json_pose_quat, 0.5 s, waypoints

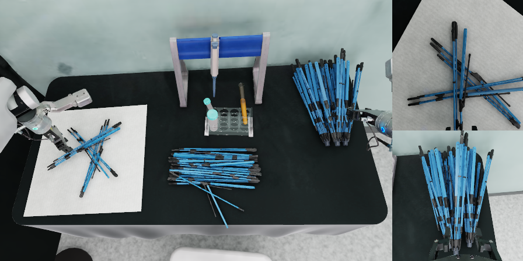R 531 -396 182, 64 -2 -77, -5 -100 -2, 40. L 469 503 97, -2 3 -100, -79 -62 0, 34. Camera 152 -11 876, 42 10 -90, 3 -100 -9
{"right": {"position": [0.531, -0.396, 0.182], "rotation": [0.001, -0.940, 0.028, -0.340], "gripper": 0.040}, "left": {"position": [0.469, 0.503, 0.097], "rotation": [0.008, -0.900, 0.436, 0.015], "gripper": 0.034}}

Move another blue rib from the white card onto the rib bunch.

{"right": {"rotation": [0.001, -0.940, 0.028, -0.339]}, "left": {"position": [0.476, 0.500, 0.035], "rotation": [0.005, -0.898, 0.440, 0.010], "gripper": 0.035}}
